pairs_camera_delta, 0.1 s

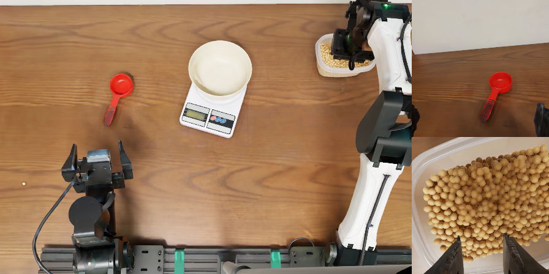R 367 -222 924, 6 7 100, 98 17 -7, 28. L -239 25 760, -17 -88 44, 98 -9 20, 90. Camera 905, -1 -32 -95

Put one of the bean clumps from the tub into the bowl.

R: position x=-3 y=+7 z=+3 rotation rx=-1.5 ry=-0.6 rz=-0.3 grip=-1 | L: position x=+0 y=+0 z=+0
